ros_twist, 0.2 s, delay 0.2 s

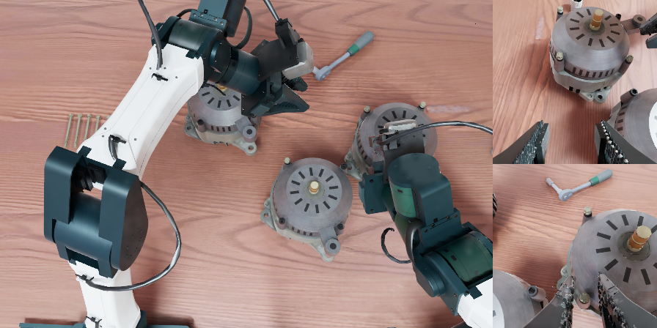R 290 -141 179, 80 17 -58, 20 -98 0, 18. L 379 -15 203, -3 -80 -61, -99 -6 12, 29. Camera -3 1 921, 35 8 -93, 5 -100 -7

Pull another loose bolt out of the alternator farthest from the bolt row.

right_twist: {linear: {x: 0.003, y: -0.001, z: -0.025}, angular: {x: 0.00, y: 0.00, z: 0.00}}
right_gripper: {position: 0.018}
left_twist: {linear: {x: -0.006, y: -0.144, z: -0.009}, angular: {x: -0.14, y: -0.10, z: -0.40}}
left_gripper: {position: 0.030}
